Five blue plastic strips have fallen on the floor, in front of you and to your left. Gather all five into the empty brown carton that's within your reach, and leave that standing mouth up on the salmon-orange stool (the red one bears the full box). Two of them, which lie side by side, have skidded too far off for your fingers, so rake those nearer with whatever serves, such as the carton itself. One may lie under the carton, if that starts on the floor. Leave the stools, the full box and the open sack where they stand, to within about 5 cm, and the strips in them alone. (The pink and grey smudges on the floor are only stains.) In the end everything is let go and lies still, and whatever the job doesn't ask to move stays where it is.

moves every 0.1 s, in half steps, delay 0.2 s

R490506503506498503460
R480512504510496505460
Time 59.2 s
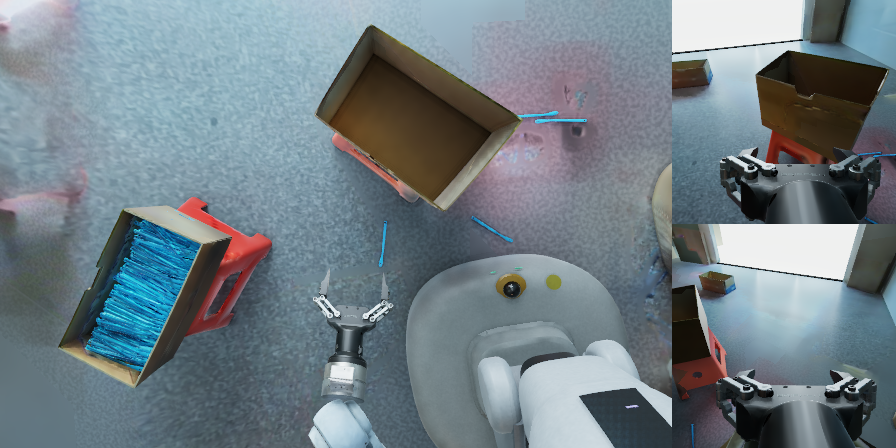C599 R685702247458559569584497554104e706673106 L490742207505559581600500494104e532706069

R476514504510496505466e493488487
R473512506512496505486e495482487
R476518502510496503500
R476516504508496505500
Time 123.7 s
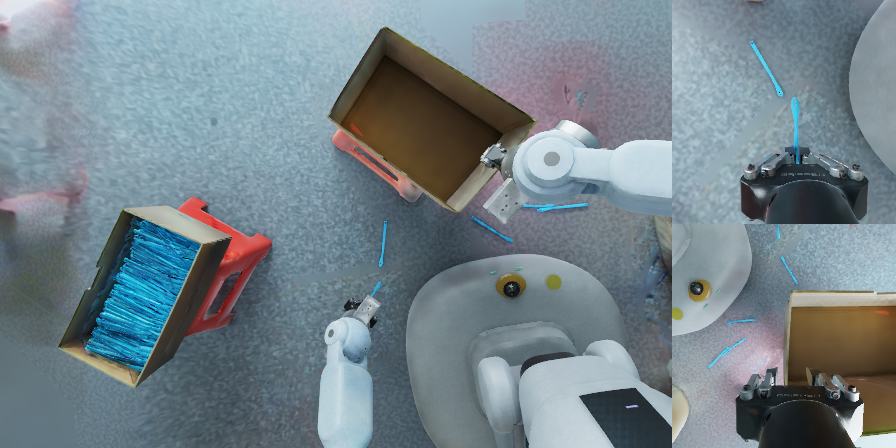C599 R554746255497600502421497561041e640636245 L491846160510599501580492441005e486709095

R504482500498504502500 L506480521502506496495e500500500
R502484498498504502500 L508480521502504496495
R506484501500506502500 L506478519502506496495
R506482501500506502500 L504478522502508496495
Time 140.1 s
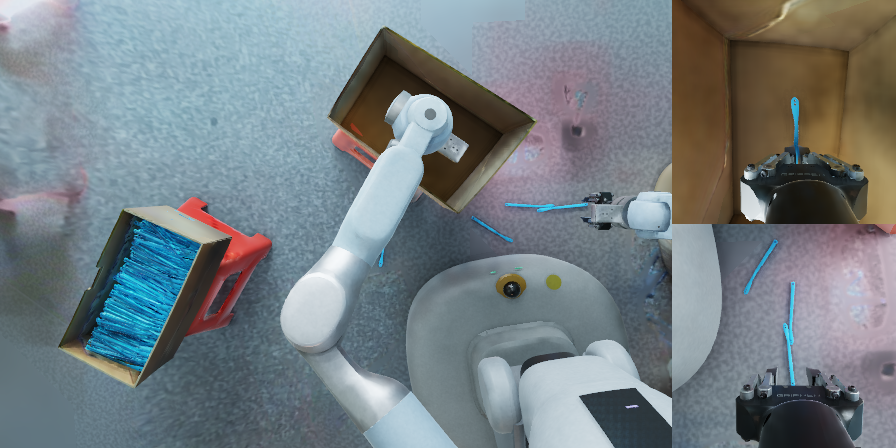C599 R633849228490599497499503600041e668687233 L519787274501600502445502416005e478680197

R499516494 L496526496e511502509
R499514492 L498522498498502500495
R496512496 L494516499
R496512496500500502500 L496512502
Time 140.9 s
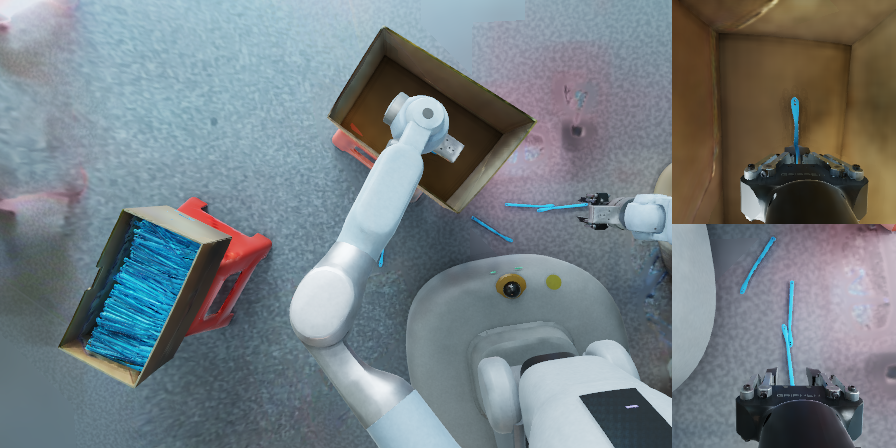C599 R633854228488599499500501600041e668692230 L518793273501600501444501417005e481682198

R494512495 L498508500
R497512494 L498508498
R497512494500498502500 L498510498
R497512494 L498510498
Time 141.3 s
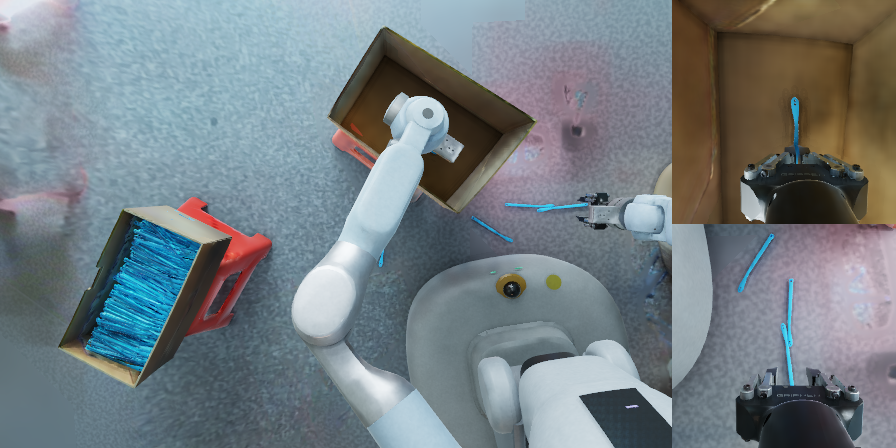C599 R633856229487599500501501600041e668694229 L518794273501600501444501417005e481682198

R497512494 L498510500
R497510494500498502500 L500510500
R497510494 L500510498
R499512494 L500510498
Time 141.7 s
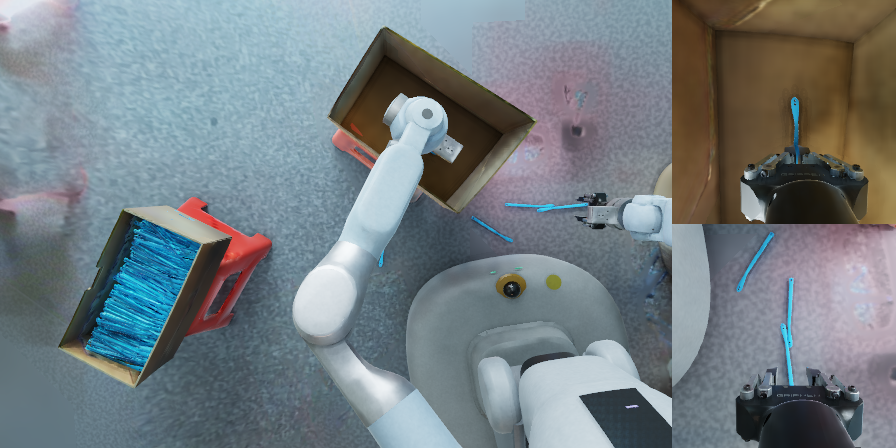C599 R633858228486599500500500600041e667696228 L518796273501600501444501417005e481683198

R497512494500500502500 L498510500
R497510494 L498508500
R499506494 L498506500
R496502496 L500504498
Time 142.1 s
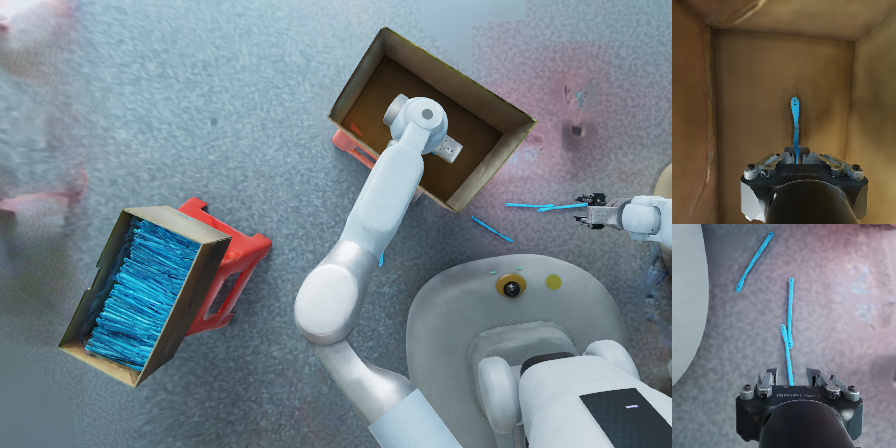C599 R633860228486599500501500600041e667697227 L518797273501600501444501417005e482683198

R497502494
R497502494
R497502494
R498502496
R498500498
hold
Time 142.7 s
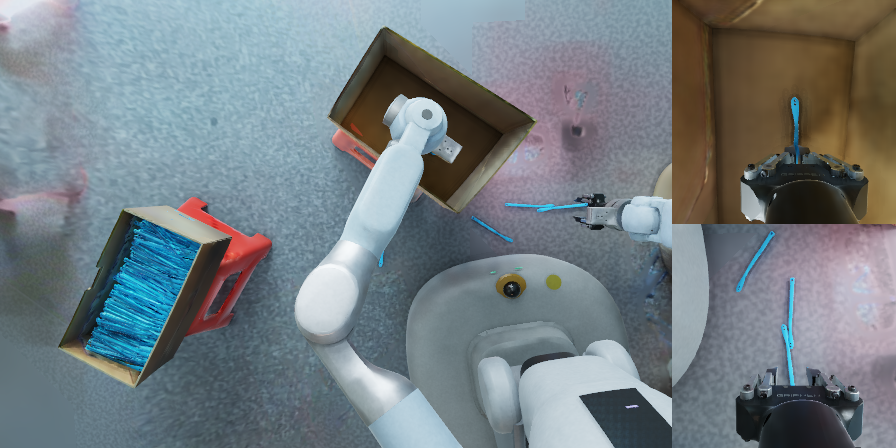C599 R633860228485599500500500600041e667698227 L517797273500600501444501417005e482683198

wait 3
R490508497500500502512
R482514498500500502512
R476518498500500504508
R476518500
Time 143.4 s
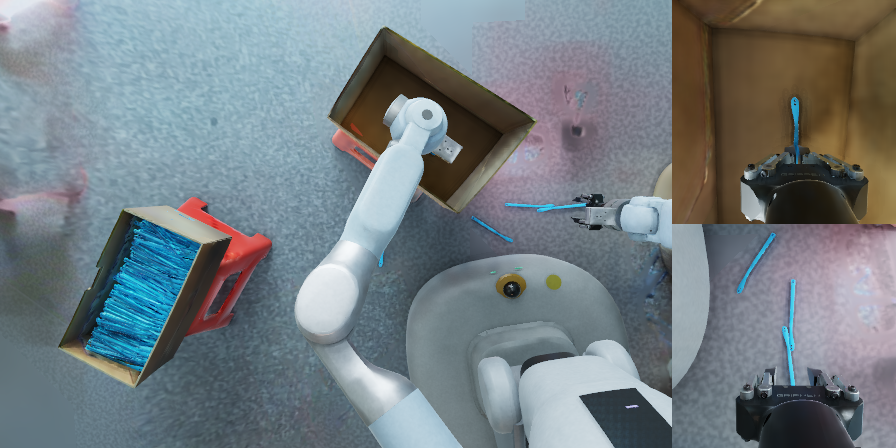C599 R631861227484599500500500600051e666699226 L517797272500600501444501417005e482683198

R480518500502502502500
R478518500
R478518500502502504500
R482514502
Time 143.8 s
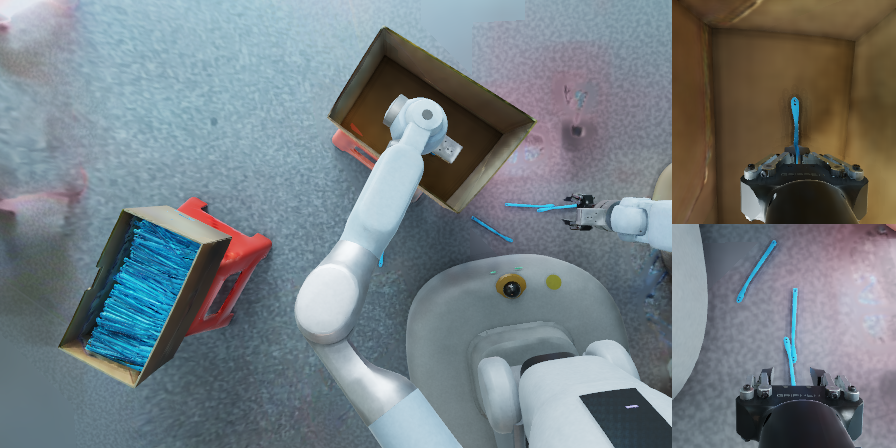C599 R626865227482598500500500600052e662703225 L517797272500600501444501417005e482683198

R490516501
R488520503
R488520501500502502500
R492518501e498520484
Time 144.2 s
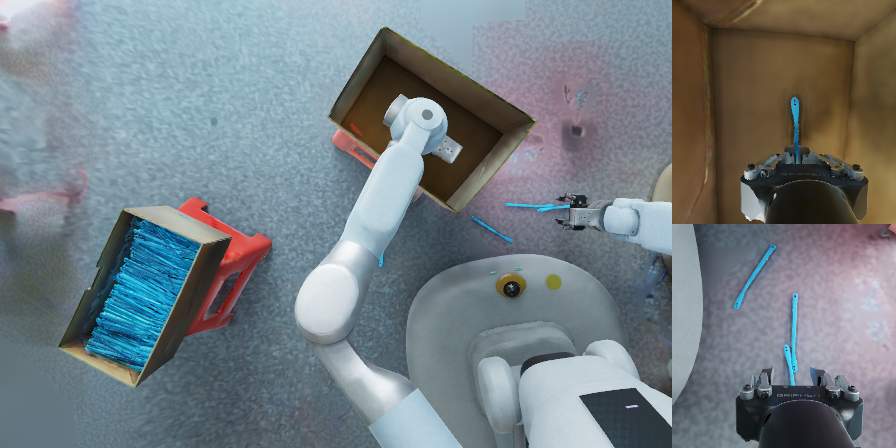C599 R622868226481598500501500600052e660707223 L517797272500600501444501417005e482683198

R494516503
R494516501
R494514503500500502500
R494512501
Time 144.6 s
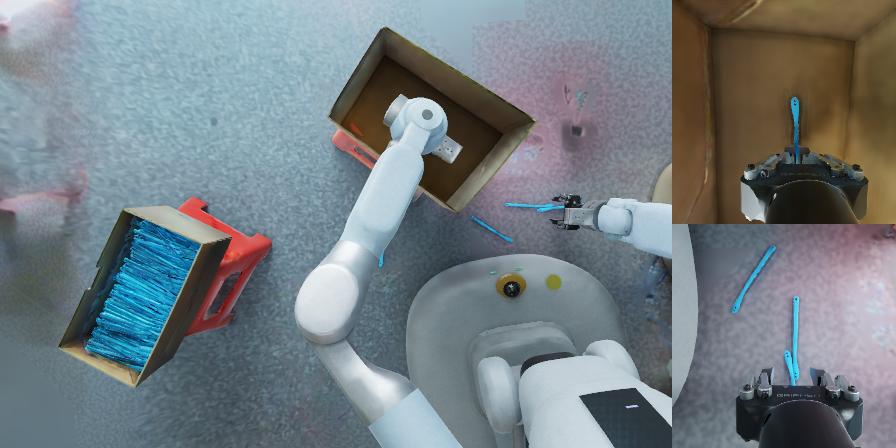C599 R620872226480598501501500600052e658710220 L517797272500600501444501417005e482683198

R500510504
R498510502
R500510502
R498510502
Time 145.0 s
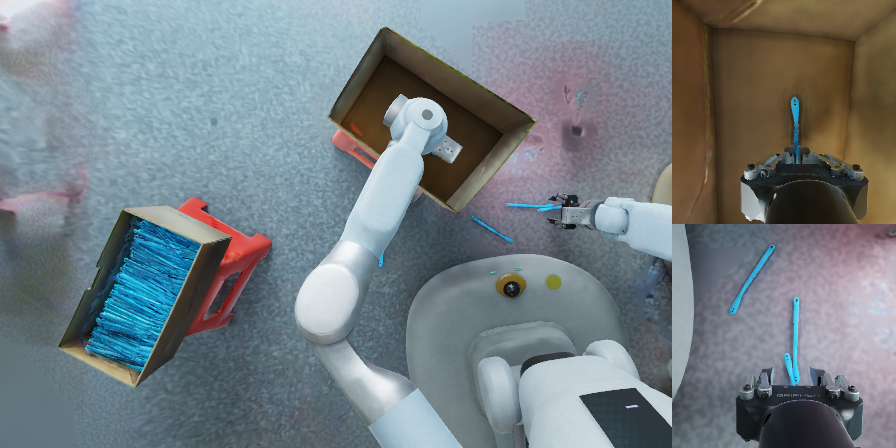C599 R619874226479598500501500600052e657712219 L517797272500600501444501417005e482683198

R498510502
R498510500
R500510502
R500510502
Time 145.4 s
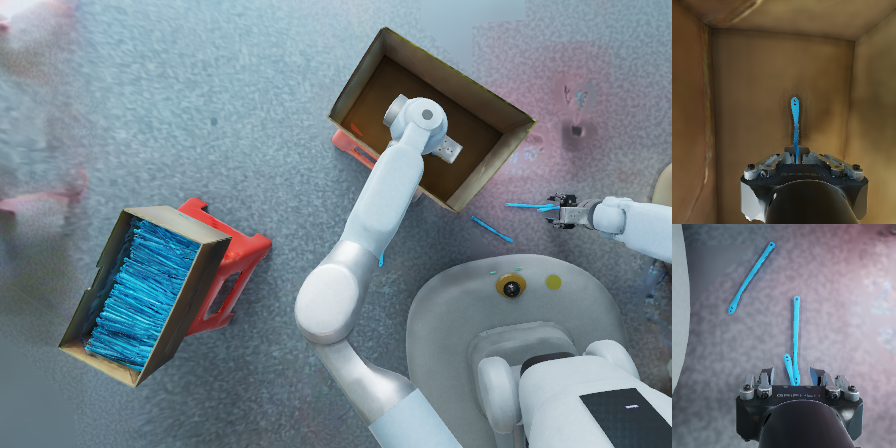C599 R619876226479598500501500600052e655714217 L517797272500600501444501417005e482683198

R500506502
R500506502e505508488
R500506502e505510488
R504508502
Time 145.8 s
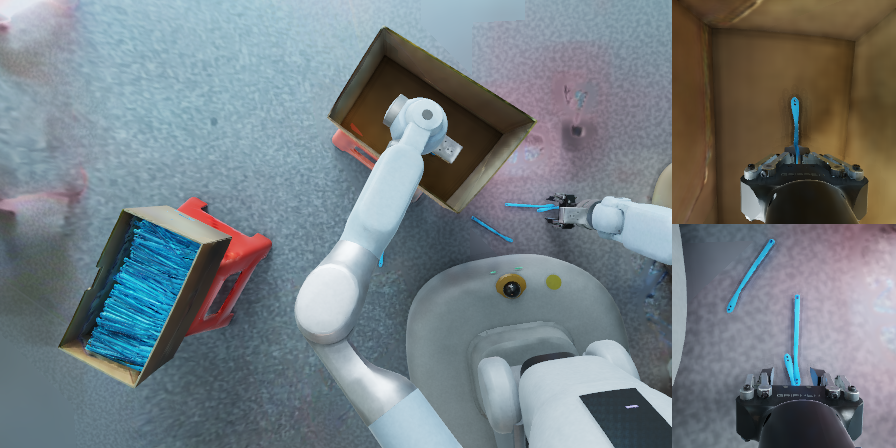C599 R619877226479598500501500600052e654716216 L517797272500600501444501417005e482683198

R506506503
R500506502
R500506500
hold
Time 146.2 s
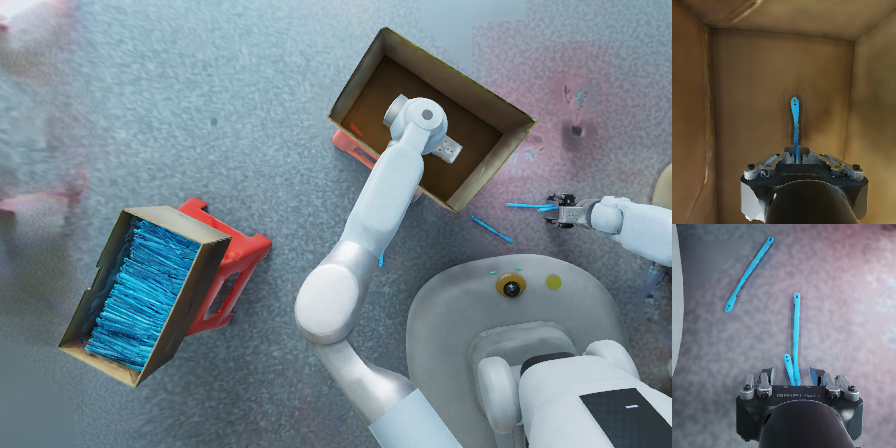C599 R619878227479598500502500600052e654717214 L517797272500600501444501417005e482683198

hold
hold
hold
R500500502500500500460
R500500502500500500460
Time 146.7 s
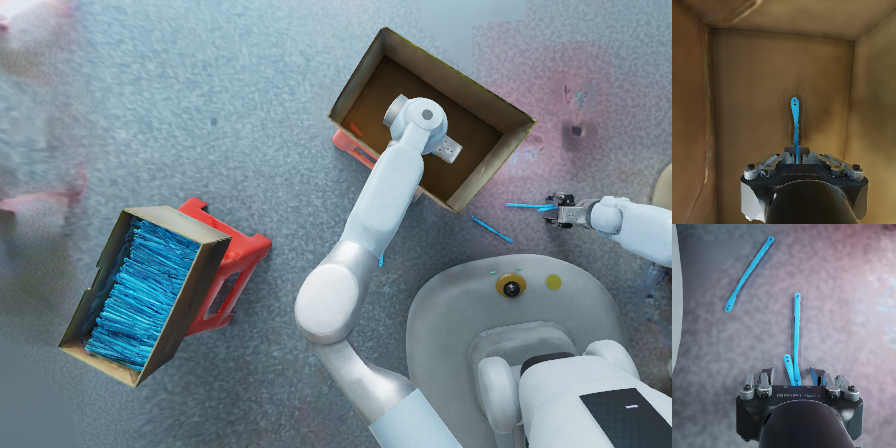C599 R619879226479598500501500600052e654717214 L517797272500600501444501417005e482683198

R501502494500500500460
R502500500500500500477
R504500502500500500484
R504500502500500500484
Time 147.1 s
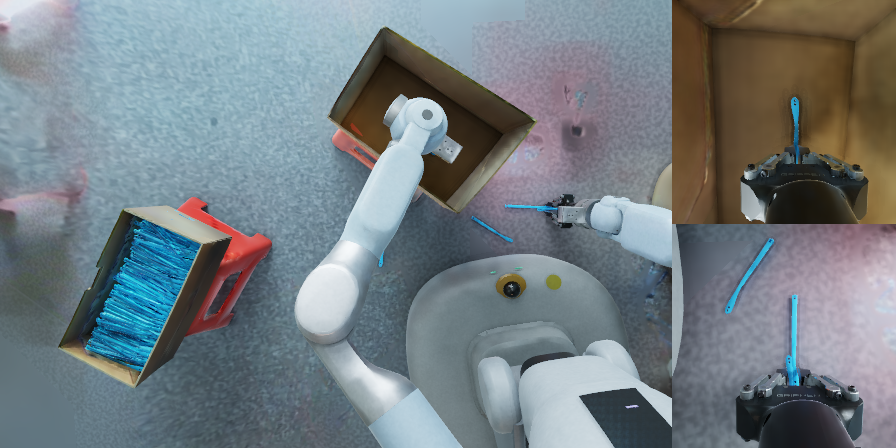C599 R619878227478598500501500600017e654717214 L517797272500600501444501417005e482683198

R504500502502500500484
hold
hold
hold
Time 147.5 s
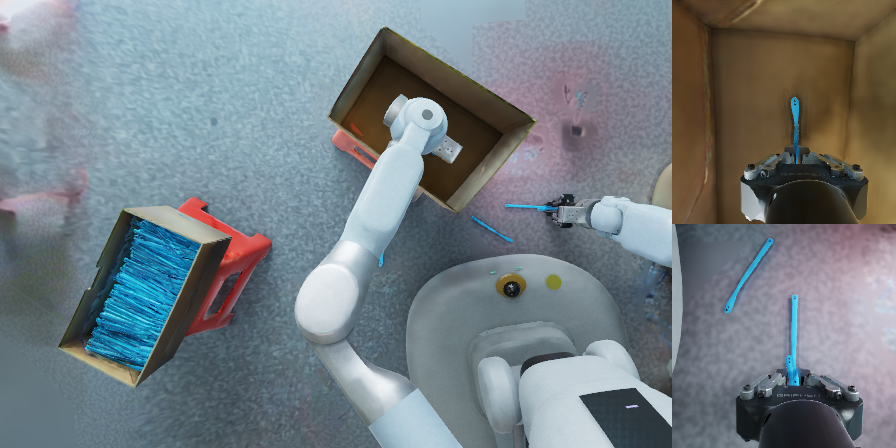C599 R619878227478598500501500600017e654717214 L517797272500600501444501417005e482683198

hold
R504488500 L500500502498500502531
R504476500 L500500502498500502531
R502470502 L498498502500500500524
R498468502 L494498499500498500508
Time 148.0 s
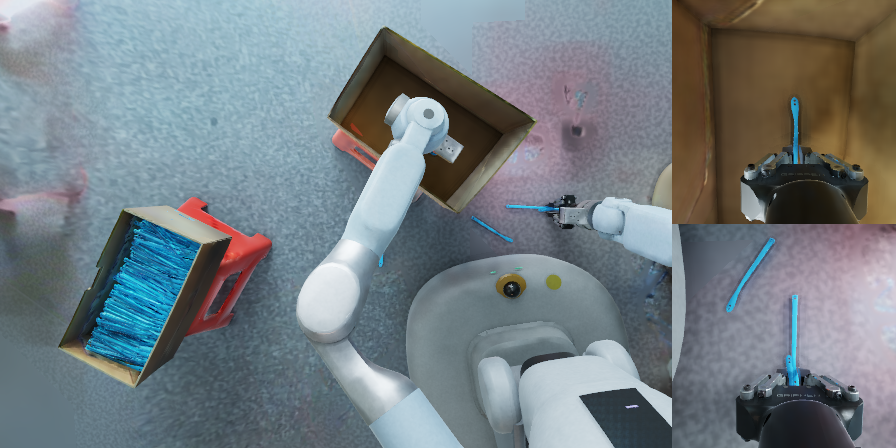C599 R620877226479598501502500600017e656716215 L518798272500600500444500417019e482684199

R500470500
R500470502 L504488502
R498470502 L504478502
R496470502498498502490 L502470502
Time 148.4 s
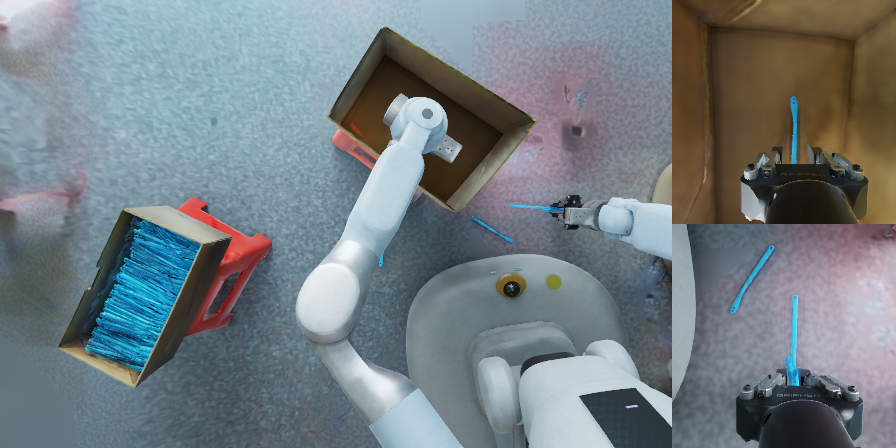C599 R620871227479598501502500600017e660710219 L517797272500600500445500417035e482683199

R496470502 L500470502
R498470504e528480507 L500472502
R496470504e528480505 L502474502
R490468503500500502490 L500472502
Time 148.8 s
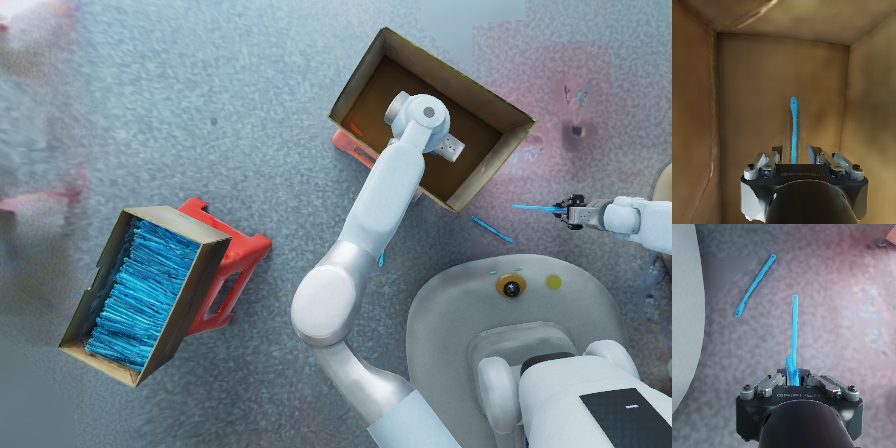C599 R621865227478598500500500600017e665705222 L518792273500600500445500417035e481681199

R487468505 L502472502
R491470505500498502490 L502472502502498498500
R495472506 L502472502
R495470506500498502490 L502472502
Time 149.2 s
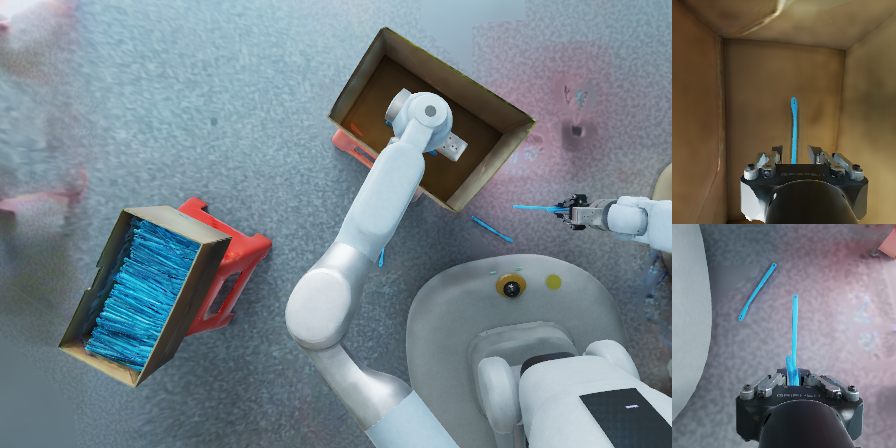C599 R620859227477597499500501600017e669701224 L518787273500600500445500417035e479679198

R492470503 L504472502500498500500
R492470503498498502490 L502472502
R489470505 L502472502502496498500
R491472507500498502490e520482502 L502472502e490474501
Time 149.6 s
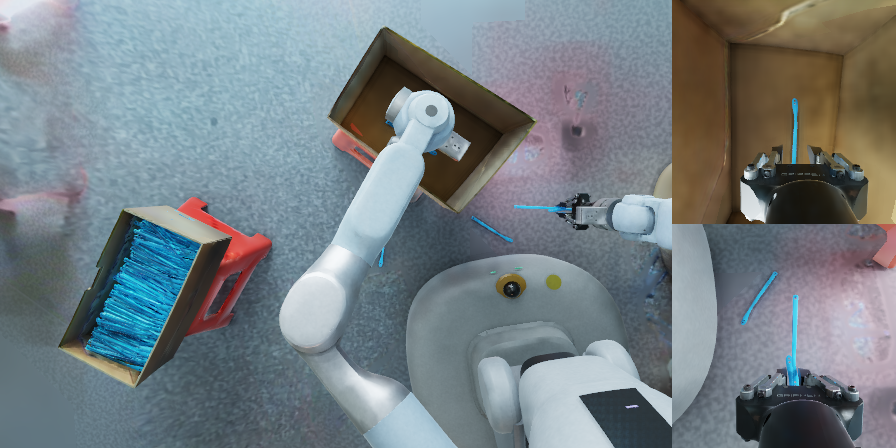C599 R619854228476597498499501600017e671697225 L518782273500600500446500416035e478676198

R489472505e520484500 L502472502e494472503
R489470505500498504490 L500472504502498500500
R486470505 L502474500
R487470507500498502490 L502474500500496500500
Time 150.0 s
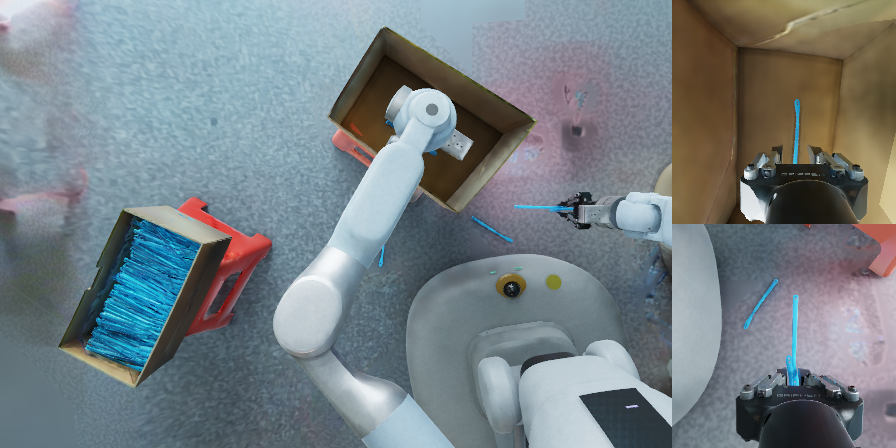C599 R617848229474597497497502600017e675693226 L519775274501600502447502415035e476672198

R488472503498498502490 L506472505
R487472505500498504490 L504472502502496498500
R489472507500498502490 L504472502502494498500e492472499
R487472505500496502490 L504472502502494498500e494468501
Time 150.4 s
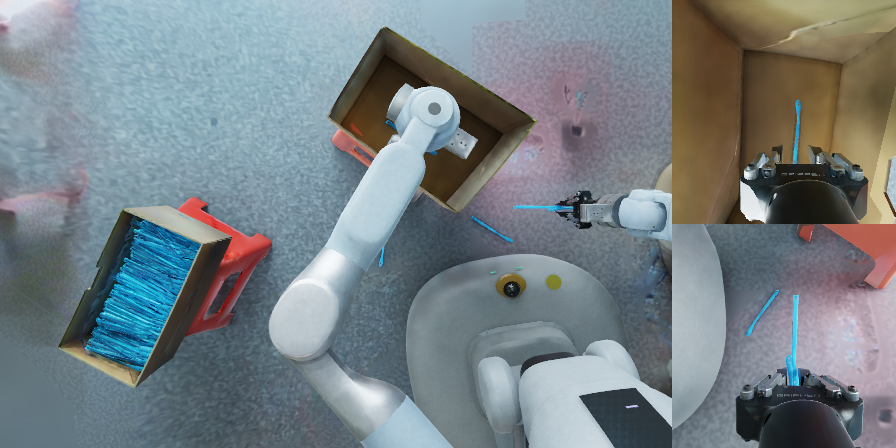C599 R615842229472596497496502600017e677689228 L520770274502600502450503414035e475669198

R485470507e516486499 L502472504502496500500
R489472505498498502490e518488496 L502476500500496498500
R486472505498498504490 L504476498500494498500
R485472507500498504490 L504472502502492498500
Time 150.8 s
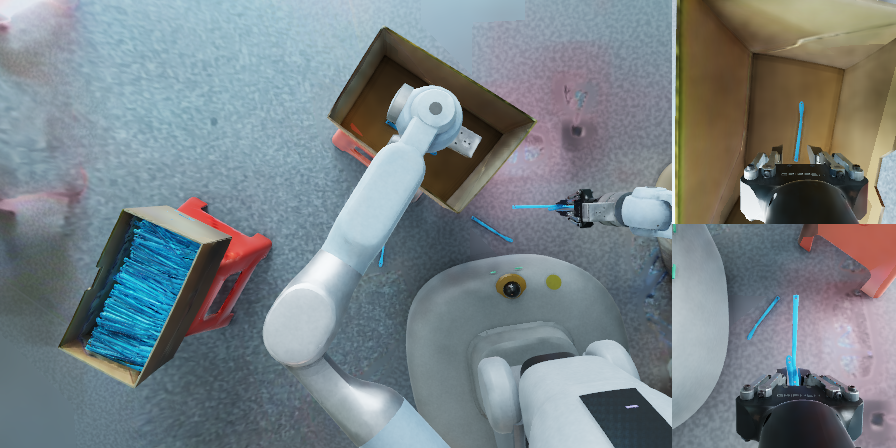C599 R613837230471596495494503600017e679686228 L521765274503600503453504412035e474665197

R485472507 L506472503502492496500
R485470507500498504490 L506472501502492496500e494472499
R485470507 L504474500500494498500e496468500
R485472509502498504490 L500472500502492498500
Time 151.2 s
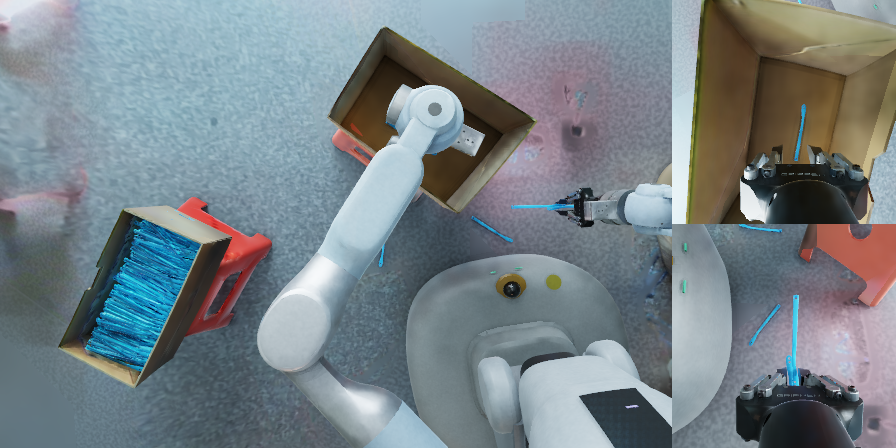C599 R610831231469595494492504600017e681683228 L522760274505600504458506409035e472663197

R484472504 L504474496500490496500
R486472505500498504490 L504474496500490496500
R483470506 L506472499502490496500
R485472509500498504490 L504474496502490496500
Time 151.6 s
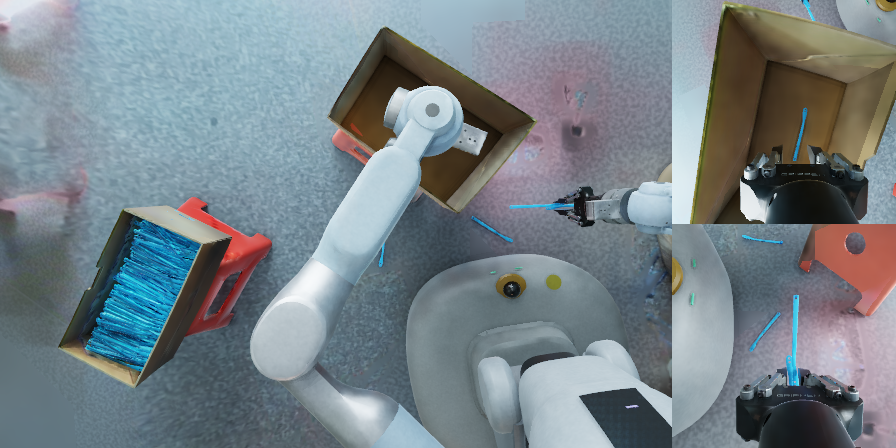C599 R608826231467594494491503600016e683680229 L523755274507600505464507407035e471659196

R483470506 L503476492501488494500e491476491
R487472507500498504490 L503476490499488494500e489474489
R485470507e515492493 L493476491500488496500
R485470507500498504490e517494492 L497478488499488494500
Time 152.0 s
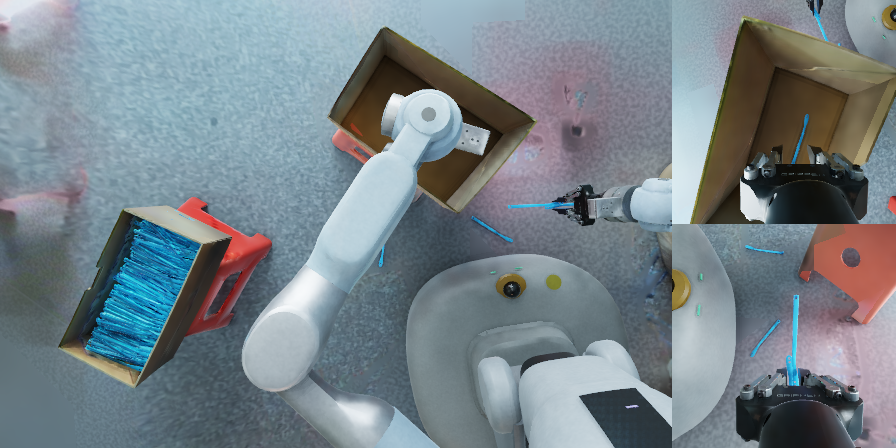C599 R606821232465594493489504599016e684677229 L524750273510599506472509405035e469657194

R484472504 L499478488499488494500
R486474503500498502490 L497480486499488494500
R485472507502498504490 L496484482499490494500
R487472507 L494486481498490496500e486480483
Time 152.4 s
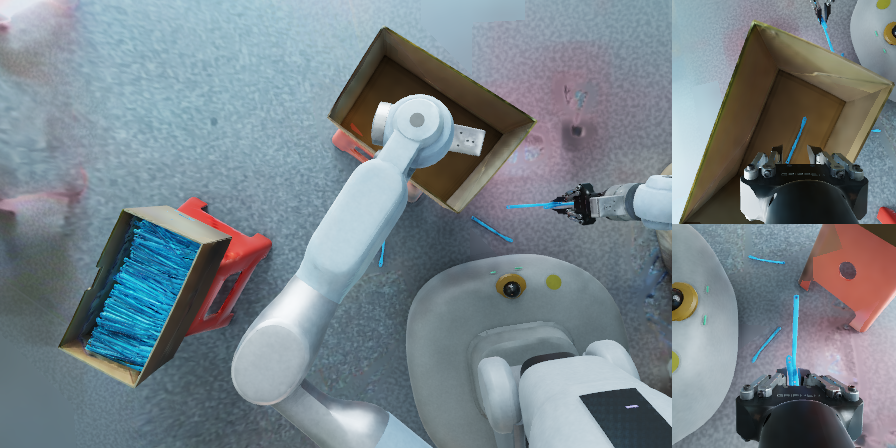C599 R603816233463593492488504599016e686675228 L523746270514599506482508402035e466654190

R489476505500498502490 L496488484498490496500e489478485
R489478505 L491490487498492498500
R491480505500498502490 L491492487498494496500
R494484503 L495492489498496498500
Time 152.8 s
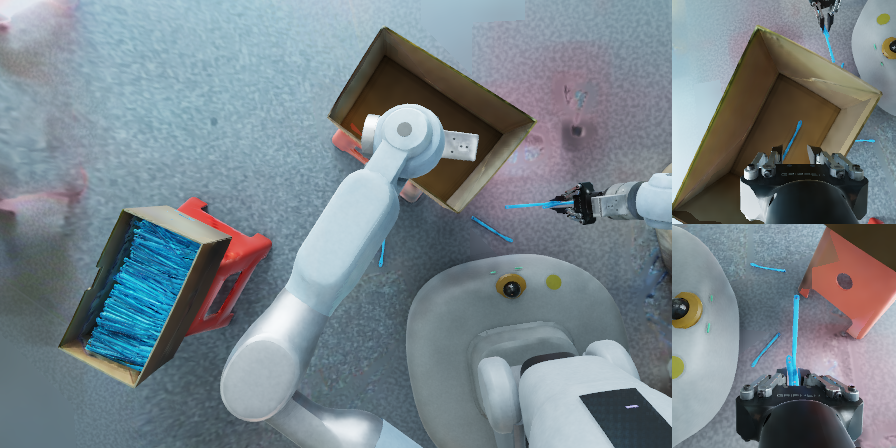C599 R601812234462592492487504599016e687673228 L522744267516598506488508401035e464652187

R492486503e511500493 L495494489498496498500
R492486503502500502490e511500493 L497494490498496498500
R492486501 L493496489498494498500e493484489
R496488502 L497496492e495482491
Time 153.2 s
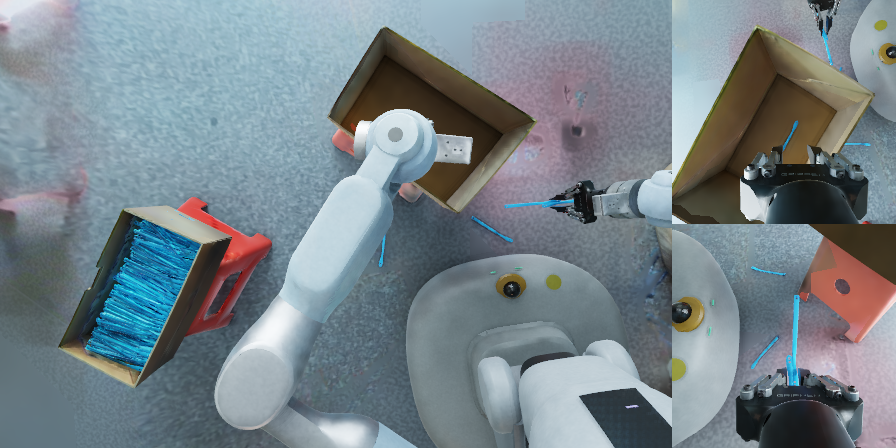C599 R600808234461592492486503599016e688672228 L521742264518598505492506401035e462651185

R496488504 L493496491500496500500
R496488502500500502490 L495498491498496498500
R494488501 L495498491
R496488504 L495498493498498498500
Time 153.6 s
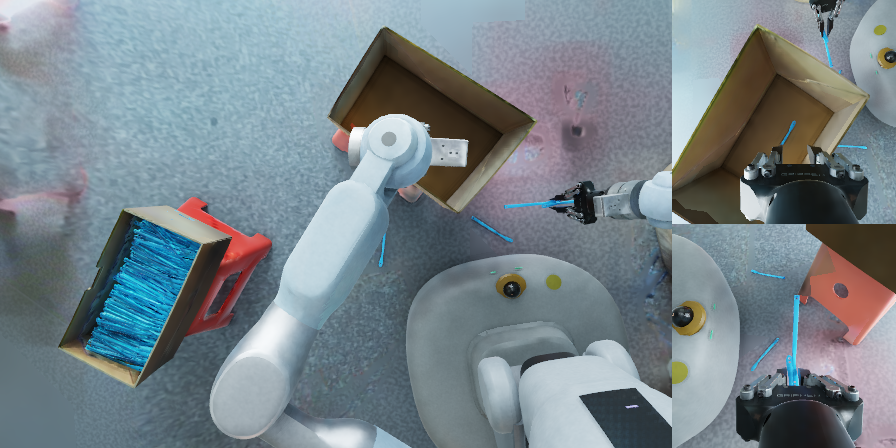C599 R599807234460591492486503599016e689671227 L521742263519598505494506400035e461650183

R494488503 L495496491498496498500
R496488504500498502490 L497496492e497486492
R494488503 L497496492498496498500e497484494
R495488506 L495496493
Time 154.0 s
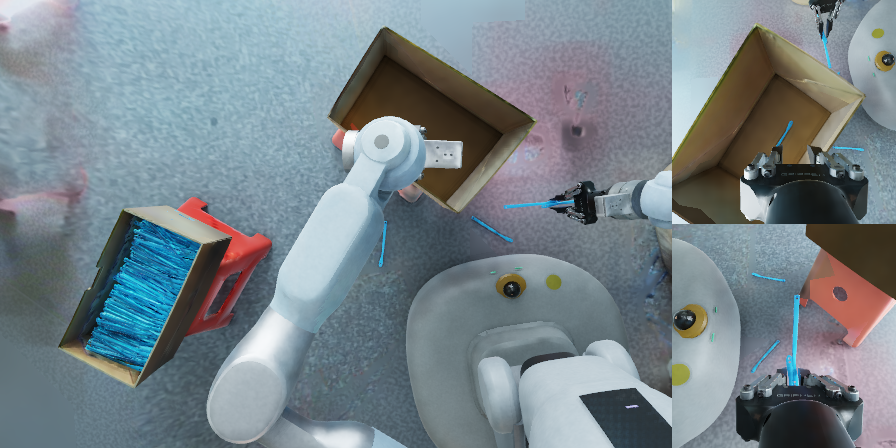C599 R599805234459591491485503599016e690670227 L520741261521598504497505400035e460649181

R496488504 L493498493500496498500
R496488504 L495498491
R496492504 L497498494
R498496502
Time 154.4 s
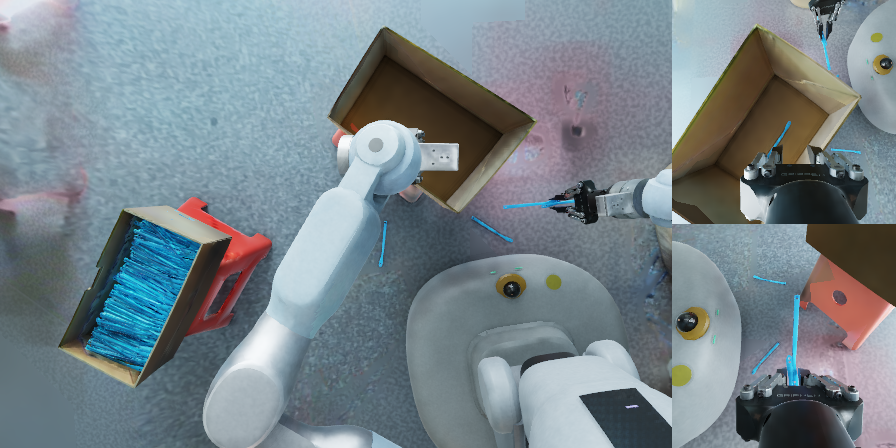C599 R598803234459591491485503599016e690669227 L519741260522598504498504400035e460647180

Re507504495 Le502490502
Le502490502
hold
hold
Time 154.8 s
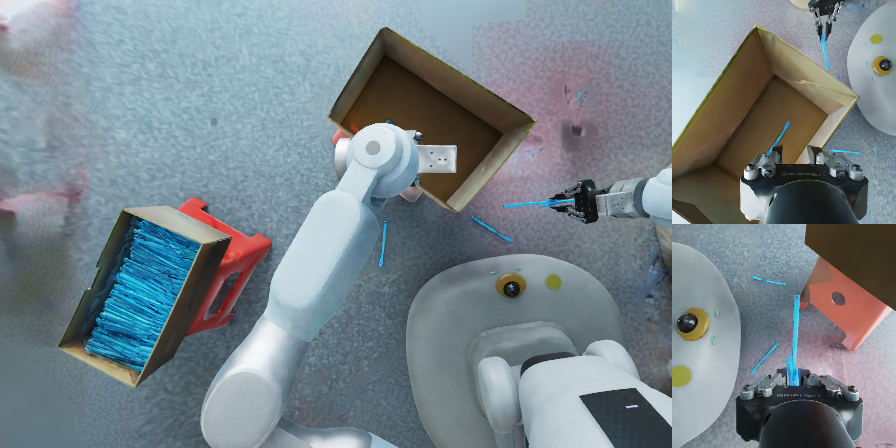C599 R598802235459591491485503599016e691669227 L519740259522597504499504400035e459647179

hold
hold
hold
hold
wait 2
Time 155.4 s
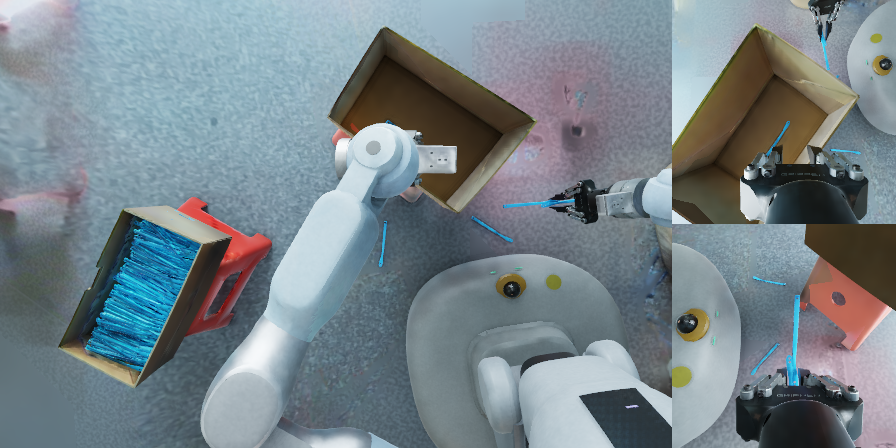C599 R598802235459591491485503599016e691669226 L519740259522598504499504400035e459646179

R496488502500500502490 L495500491496496498500
R492478501 L492498483496494496500
R489470505502500504490 L484498480496492498500
R487470505 L486498479496492498500
R489470505502498504490 L488498477496492496500
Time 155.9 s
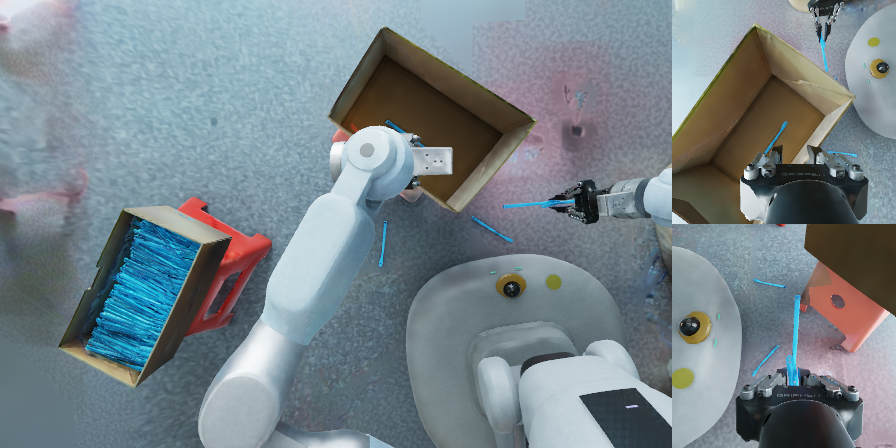C599 R596799235458590491485503599016e692668226 L517740257524597503502502400035e458646177

R487470505 L488498477494492495500
R489470505502500504490 L488498479494492495500
R490470503e513496489 L488498479496494496500
R494482503 L491498487e495488486
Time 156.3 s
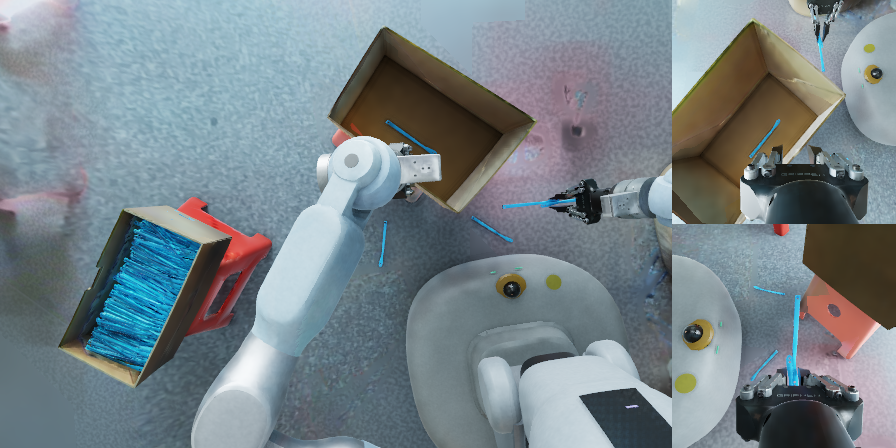C599 R595794235456589491484502599016e693666225 L515740253526597501507499400035e456647173

R492482501500498502490 L493500485498496498500e497486490
R492478499 L488502483496494498500
R489470507502500504490 L484504478494492497500
R489470507 L486504479496492498500
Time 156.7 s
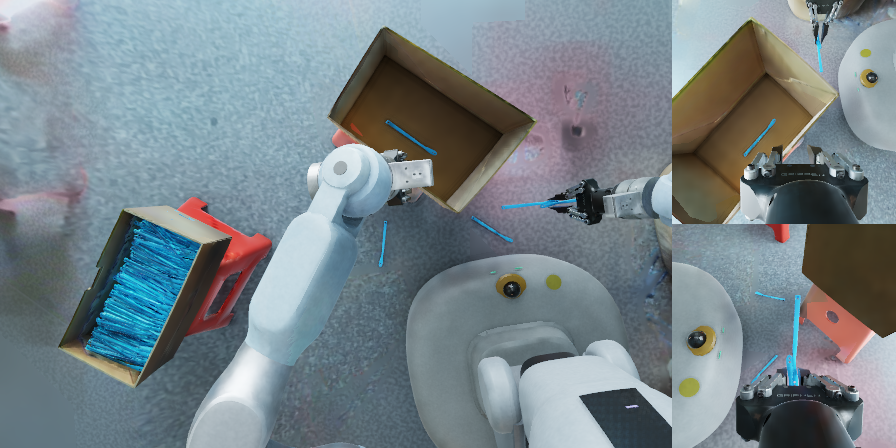C599 R593789235455589491483502599016e695665224 L514740249529596500511497401035e455645170

R490472503 L488504477496492498500
R487470505502498504490 L488504477494494495500
R489468505 L488504475494494495500
R491470505 L484504476496492498500
